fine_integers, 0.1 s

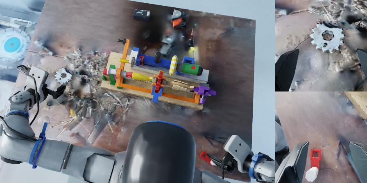R 119 -172 82, 33 69 -65, 89 -45 -3, 56. L 243 377 43, 73 -20 -66, -25 -97 2, 78. Camera -1 41 859, 31 6 -95, 19 -98 0
11898,-17192,8201,-21369,-12865,-9592,5569,24328,37663,4327,27367,-3355,12408,7828

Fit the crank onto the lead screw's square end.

10584,-17650,6824,-21980,-13073,-9228,5566,24346,37668,4323,27364,-3353,12399,7891
